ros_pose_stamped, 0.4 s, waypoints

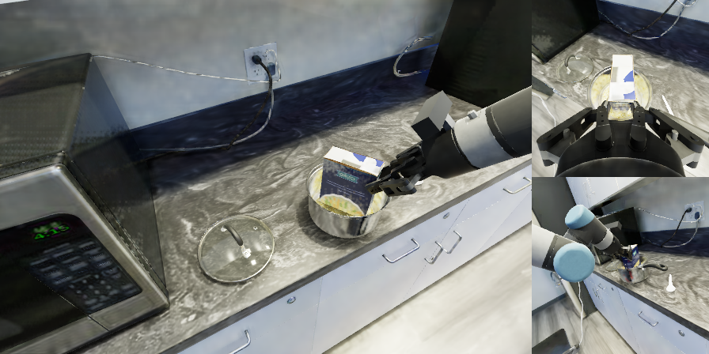R 573 129 140, 58 28 -76, 43 -90 0, 39. Camera 341 467 492, 68 -30 -67, -47 -88 -8
pose: {position: {x: 0.5726, y: 0.1286, z: 0.1396}, orientation: {x: -0.915, y: -0.209, z: -0.336, w: 0.077}}
gripper: {position: 0.0387}

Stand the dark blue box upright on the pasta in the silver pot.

pose: {position: {x: 0.5720, y: 0.1289, z: 0.1325}, orientation: {x: -0.915, y: -0.209, z: -0.335, w: 0.078}}
gripper: {position: 0.0000}
